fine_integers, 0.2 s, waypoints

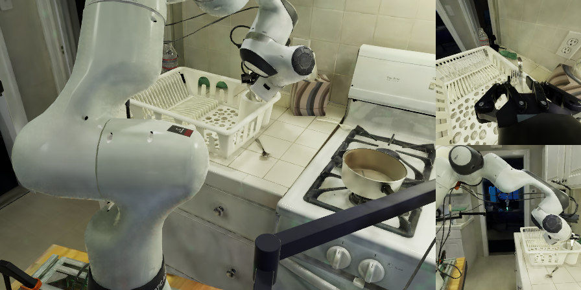R 780 -18 162, 73 50 -47, 57 -82 0, 43. Camera -368 -266 628, 81 26 -52, 30 -95 0
78000,-1780,16184,-23464,-7269,-14082,4327

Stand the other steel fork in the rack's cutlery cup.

76879,-2407,16875,-23459,-7269,-14088,4257
